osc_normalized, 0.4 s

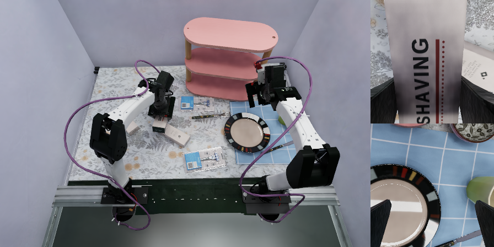R 369 -305 196, 68 -9 -72, 12 -96 24, 91. L 333 144 107, 27 -3 -96, -17 -99 -1, 57. Camera -185 18 943, 50 2 -87, 0 -100 -2

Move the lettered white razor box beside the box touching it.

[0.000, 0.000, 0.000, 0.000, 0.000, 0.000, -0.99, -0.456, 0.189, -0.186, 0.044, -0.260, 0.725, -0.11]
